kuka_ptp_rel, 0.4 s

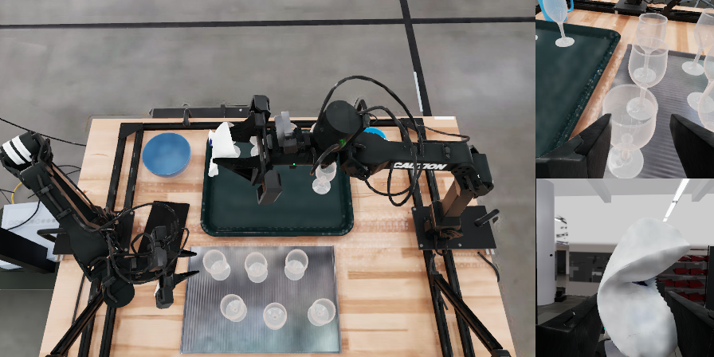R joints -1 102 106 11 -8 1, -12 87 536, -12 96 24, 99 11 2, 40. L joints -52 64 29 -12 -54 -42, -117 193 170, 18 -88 -43, -98 -21 3, 39. Camera -302 4 1047, 42 1 -91, -1 -100 -1

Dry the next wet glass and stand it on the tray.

R: GRIP(35.1)
L: PTP_REL {A1 -16.11, A2 14.45, A3 -15.66, A4 16.18, A5 -11.99, A6 -15.40}
L: GRIP(39.7)
